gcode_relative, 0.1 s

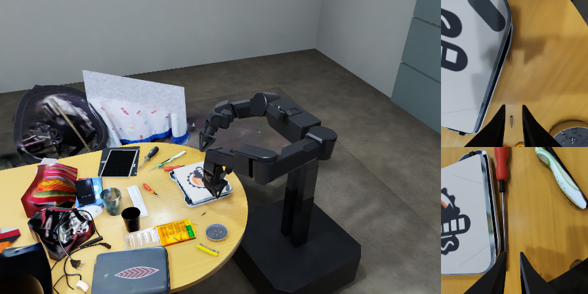R 436 -296 69, 51 12 -85, -20 -94 -26, 15. L 544 52 69, -10 -3 -99, -29 96 0, 19. Base. Camera 1200 1266 1272, -40 -72 -56, -87 49 0

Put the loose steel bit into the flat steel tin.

T1 G91 G1 X0.0 Y0.0 Z0.0 A0.0 B0.0 C0.0 S15.6
T2 G91 G1 X0.0 Y0.0 Z0.0 A0.0 B0.0 C0.0 S20.5
M100 (base) 4.7 -0.1 0.1
